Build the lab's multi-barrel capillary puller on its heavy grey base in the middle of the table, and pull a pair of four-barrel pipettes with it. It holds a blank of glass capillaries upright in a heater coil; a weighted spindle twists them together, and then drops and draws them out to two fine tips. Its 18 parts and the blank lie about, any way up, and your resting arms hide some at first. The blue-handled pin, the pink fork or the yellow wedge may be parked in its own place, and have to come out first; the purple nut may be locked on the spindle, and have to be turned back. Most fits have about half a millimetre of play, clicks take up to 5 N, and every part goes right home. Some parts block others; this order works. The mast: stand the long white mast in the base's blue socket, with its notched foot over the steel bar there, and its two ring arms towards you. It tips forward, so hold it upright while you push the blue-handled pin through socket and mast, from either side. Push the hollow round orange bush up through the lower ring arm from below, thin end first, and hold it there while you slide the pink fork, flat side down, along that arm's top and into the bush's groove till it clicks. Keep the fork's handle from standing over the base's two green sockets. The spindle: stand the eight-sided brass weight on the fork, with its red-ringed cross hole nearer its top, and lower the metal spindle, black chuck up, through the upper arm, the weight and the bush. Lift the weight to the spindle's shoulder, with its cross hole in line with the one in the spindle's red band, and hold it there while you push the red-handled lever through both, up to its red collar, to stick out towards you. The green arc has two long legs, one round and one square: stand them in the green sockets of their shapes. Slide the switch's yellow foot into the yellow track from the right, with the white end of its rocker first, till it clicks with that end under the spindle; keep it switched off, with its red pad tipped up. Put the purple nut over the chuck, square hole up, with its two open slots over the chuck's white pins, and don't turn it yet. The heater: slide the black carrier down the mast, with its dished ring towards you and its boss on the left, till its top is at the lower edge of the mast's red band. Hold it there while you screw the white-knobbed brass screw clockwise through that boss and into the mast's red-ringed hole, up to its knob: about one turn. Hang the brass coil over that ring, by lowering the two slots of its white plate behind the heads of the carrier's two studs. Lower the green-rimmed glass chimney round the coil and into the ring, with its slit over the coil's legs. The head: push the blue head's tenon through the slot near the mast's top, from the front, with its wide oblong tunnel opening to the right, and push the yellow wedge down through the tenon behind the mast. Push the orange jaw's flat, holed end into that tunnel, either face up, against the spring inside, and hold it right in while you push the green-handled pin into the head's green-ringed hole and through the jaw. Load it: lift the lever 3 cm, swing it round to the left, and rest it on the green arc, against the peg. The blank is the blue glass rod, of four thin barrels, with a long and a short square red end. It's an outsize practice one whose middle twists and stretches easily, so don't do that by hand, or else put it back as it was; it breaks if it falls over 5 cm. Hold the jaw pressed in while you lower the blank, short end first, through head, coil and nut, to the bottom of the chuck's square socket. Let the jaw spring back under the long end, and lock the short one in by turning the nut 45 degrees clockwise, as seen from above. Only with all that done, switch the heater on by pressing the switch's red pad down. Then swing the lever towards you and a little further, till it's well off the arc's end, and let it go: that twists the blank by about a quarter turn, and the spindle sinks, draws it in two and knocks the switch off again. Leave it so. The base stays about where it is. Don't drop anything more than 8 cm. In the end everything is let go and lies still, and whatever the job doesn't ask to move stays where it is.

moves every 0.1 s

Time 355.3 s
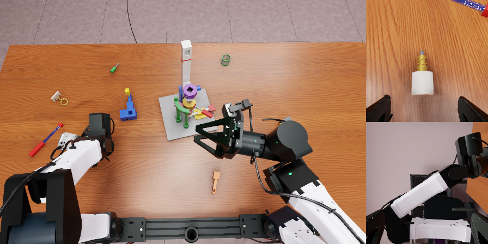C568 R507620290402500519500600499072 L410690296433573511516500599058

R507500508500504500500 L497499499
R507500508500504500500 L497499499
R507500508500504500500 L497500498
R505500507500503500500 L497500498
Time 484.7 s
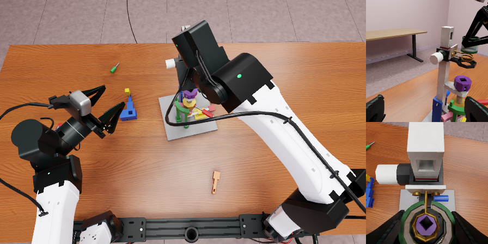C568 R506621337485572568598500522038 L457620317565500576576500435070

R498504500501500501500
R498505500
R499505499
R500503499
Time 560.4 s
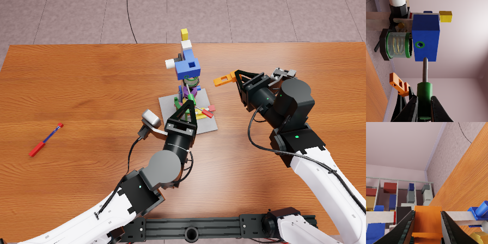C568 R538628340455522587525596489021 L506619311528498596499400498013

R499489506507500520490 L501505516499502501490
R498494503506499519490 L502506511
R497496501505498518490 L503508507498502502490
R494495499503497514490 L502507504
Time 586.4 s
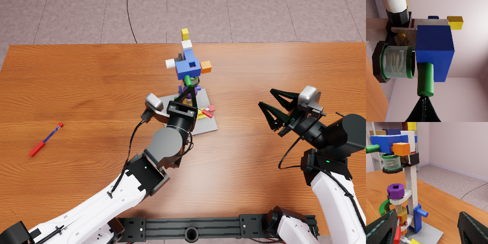C568 R555627319428500569569502572052 L507621322529499596500400499000

R505500504500504500500 L498499501
R504500504500503500500 L498499501
R503500503
R503500503
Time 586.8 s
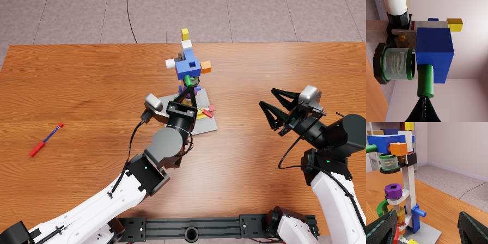C568 R555627319429500570570502571052 L506621322528499596500400499000

R503500502
R503500502
R503500502
R502500502
R502500502
R502500502
R502500502
R502500502
R502500502
R502500502
R502500502
R501500502
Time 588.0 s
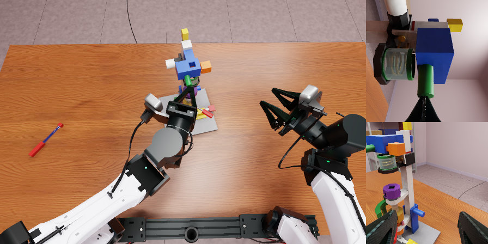C568 R556627320429501571571502571052 L506621322528499596500400499000

hold
hold
hold
hold
L503501491
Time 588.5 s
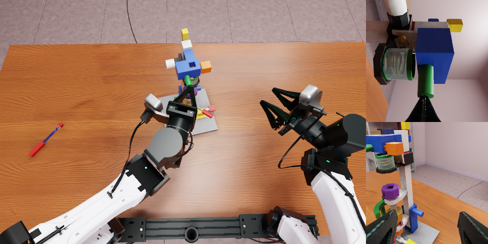C568 R556627320430501571571502570052 L506621322528499596500400499000

L506503482499499500500
L510514480497496500500
L510523482495492500500
L514542490493485501540
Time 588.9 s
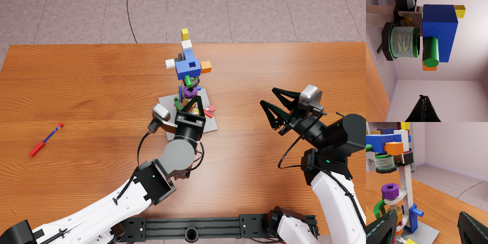C568 R556627320430501571571502570052 L512624316525501597500400501008

L518558496491481502540
L520568500491477503529
L518564502494475502507
L514557502498476500500
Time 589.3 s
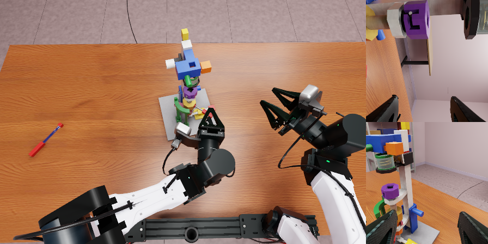C568 R556627320430501571571502570052 L521648315505513599509401513046

L509554502501478500500
L504546501502482499500
L502540501502485499500
L498528506503489498500
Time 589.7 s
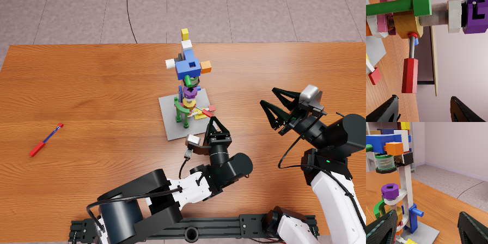C568 R556627320430501571571502570052 L525664316488512598509401514046

L497521510502492499500
L496512508501495500500
L496506506
L495503505
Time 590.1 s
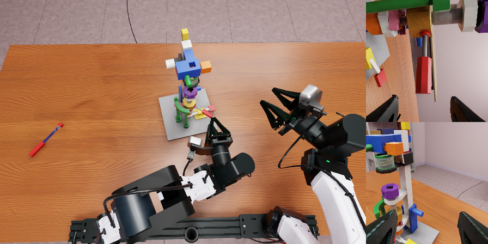C568 R556627320430501571571502570052 L525667317485511598508401513046

L495504504
L495504504
L495504504
L496504504
L496504504
L496504504
L495505504
L495505504
L496504504
L496504503
L496504503
L496504503
L496504503
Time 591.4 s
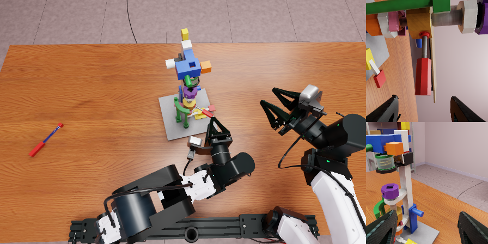C568 R556627320430501571571502570052 L525667317484511598508401512046

L496504503
L497503503
L498502501
hold
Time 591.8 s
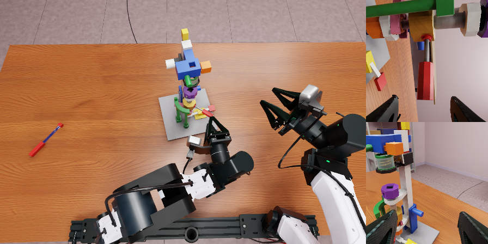C568 R556627320430501571571502570052 L524667318483511598507401512046

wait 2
L497501509
L495501518
L494503524
L497504526499503503500
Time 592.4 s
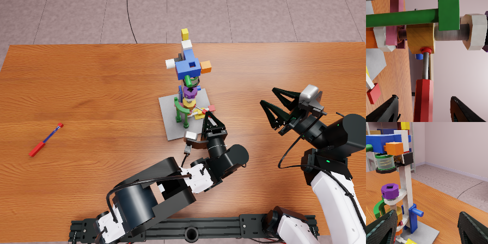C568 R556627320430501571571502570053 L521667324480510597504401511046

L503502517499504503500
L506502509498504504500
L508501502498504503500
L507500501499504502500
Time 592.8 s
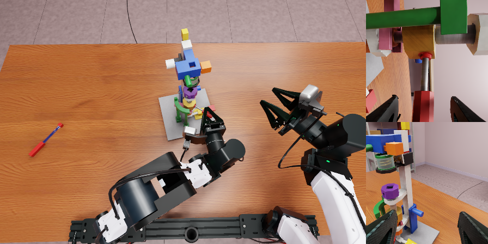C568 R556627320430501571571502570053 L521668327480510598505401511046

L506501501499504503500
L506501501499503503500
L505502500498503503500
L505502500498503502500
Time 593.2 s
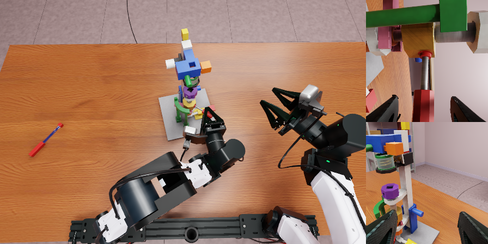C568 R556627320430501571571502570053 L521668327481510598506401511046

L505501500499503502500
L505500501
L505500500
L505501500499503501500
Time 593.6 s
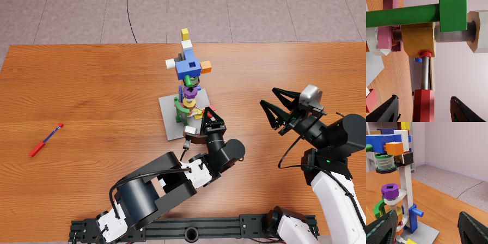C568 R556627320430501571571502570053 L521668327481510598506401511046

L505501500499503501500
L505501500499503501500
L504501500499503501500
L504501500
L504500500
L503500500
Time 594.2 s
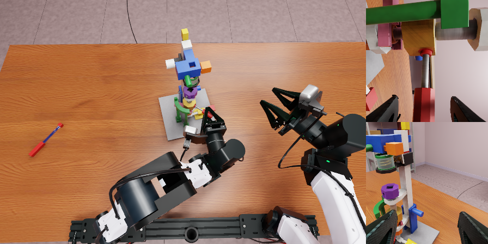C568 R556627320430501571571502570053 L521668327482510598506401512046

L503500500
L503500500
L503500500
L502500500
L502500500
L502500500
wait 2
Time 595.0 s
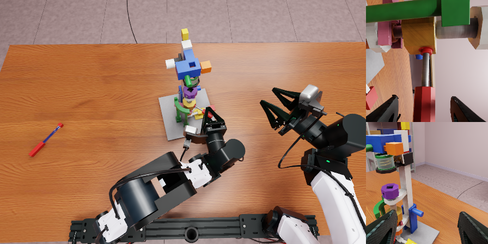C568 R556627320430501571571502570053 L522668327483510598506401512046

L501500500499501501460
L501500500499501501460
L501499500500500501478
L501499500500500501485
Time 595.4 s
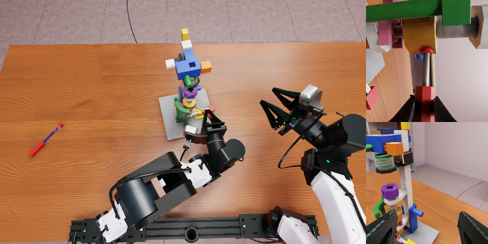C568 R556627320430501571571502570053 L522668327483511598507401512016

L501499500500500501485
L501499500500500501485
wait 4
L497490500502499498490
L492481501503497496490
L492472501503498496490
L491464500502500496490
